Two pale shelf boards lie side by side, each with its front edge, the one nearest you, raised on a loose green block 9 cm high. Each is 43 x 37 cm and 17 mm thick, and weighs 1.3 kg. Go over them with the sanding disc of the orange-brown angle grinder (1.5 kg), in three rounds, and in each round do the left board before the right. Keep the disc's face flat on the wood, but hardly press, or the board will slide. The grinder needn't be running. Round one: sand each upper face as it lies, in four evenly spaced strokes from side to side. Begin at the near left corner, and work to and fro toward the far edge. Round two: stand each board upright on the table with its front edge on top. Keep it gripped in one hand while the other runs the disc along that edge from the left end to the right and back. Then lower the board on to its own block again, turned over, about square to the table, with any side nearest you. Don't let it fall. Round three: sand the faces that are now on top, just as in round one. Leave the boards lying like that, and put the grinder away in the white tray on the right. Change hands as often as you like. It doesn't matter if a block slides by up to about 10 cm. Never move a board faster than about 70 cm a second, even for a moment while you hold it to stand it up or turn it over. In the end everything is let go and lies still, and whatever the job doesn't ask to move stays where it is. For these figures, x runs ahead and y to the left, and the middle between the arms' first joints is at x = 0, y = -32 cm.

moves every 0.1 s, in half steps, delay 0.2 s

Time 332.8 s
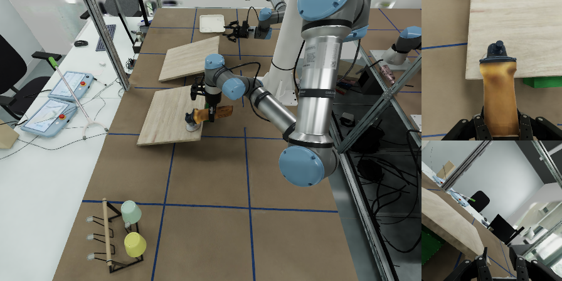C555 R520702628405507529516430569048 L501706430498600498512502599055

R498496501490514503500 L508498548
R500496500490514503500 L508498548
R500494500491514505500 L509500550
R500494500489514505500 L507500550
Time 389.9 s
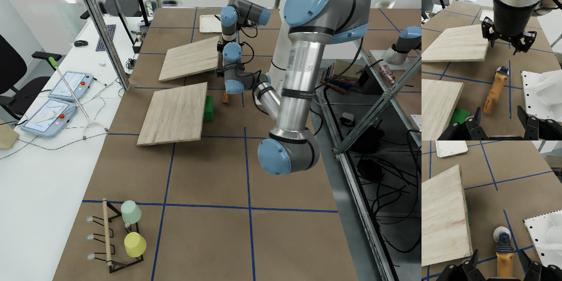C555 R528699543511594533595500470083 L524692490504583556599487512074

R500506450 L494492452494488495500
R500506450 L494492452494488495500
R497506449 L494492452494488495500
R497506449 L494492452495488497500
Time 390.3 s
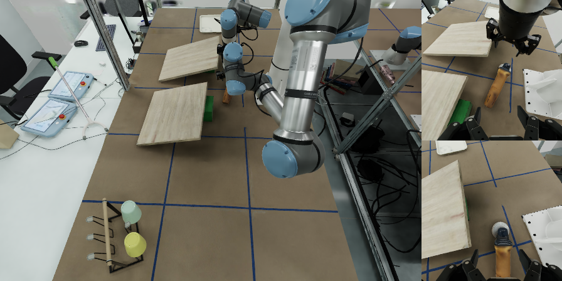C555 R528700538511594533595500470083 L523691485502584554598486517074

R497506449 L494492452495488497500
R499508448 L494492452495488497500
R500508450 L494492452494490495500
R500512450 L494492452494490495500
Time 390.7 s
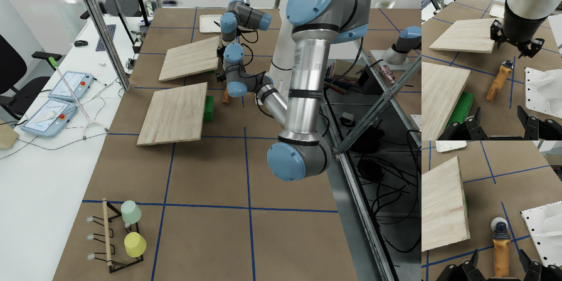C555 R527700532511594533595500470083 L523690479501585552596486522074

R500514452 L496492451494488495500
R500518452 L496492451494488495500
R498520452 L496492451493488496500
R499522454 L494492452493488496500
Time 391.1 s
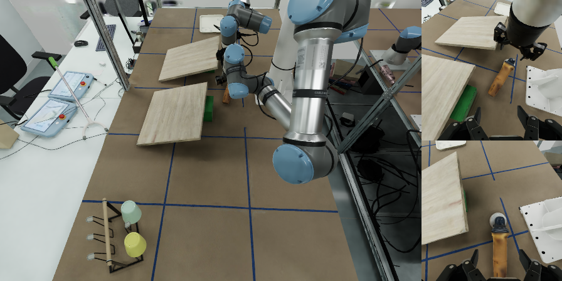C555 R527702526511594533595500470083 L522689473500587550595485527074

R499522454 L494492452493488496500
R501522454 L494492452495488497500
R501522456 L494492454495488497500
R501528462 L494492454495488497500
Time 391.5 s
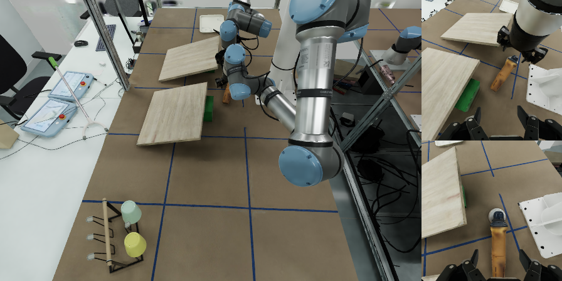C555 R527704521511594533595500470083 L521688468499588548593484532074

R501534468 L494492454495488497500
R500538473 L496492451494488495500
R501542477 L495492449494488495500
R501544477 L495492449494488495500
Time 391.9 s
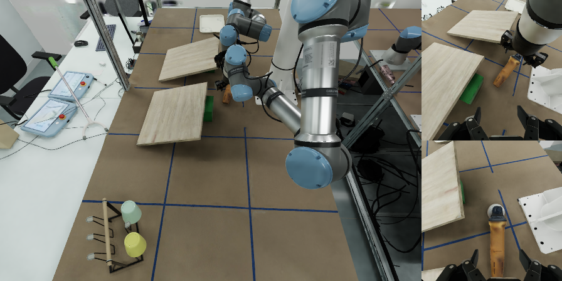C555 R527708517511594533595500470083 L520687462497589546592484537074

R502546479 L495492449494488495500
R502546479 L495492449494488495500
R502544480 L494492454494490495500
R502542485 L494492454495490497500
